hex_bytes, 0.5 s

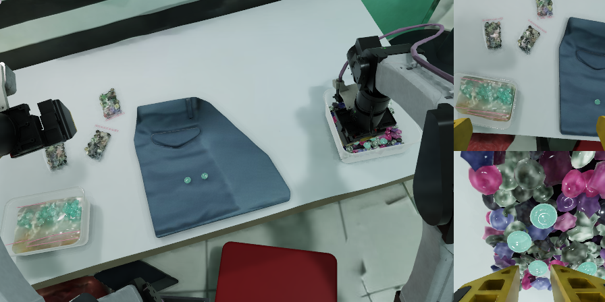R 203 687 367, 0 100 0, 97 0 23, 23. L -359 421 259, -16 88 44, 95 1 32, 94. Camera 725, -11 88 45, 99 12 0

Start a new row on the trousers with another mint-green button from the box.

7FC8057FD800800801C10800800800800800800000
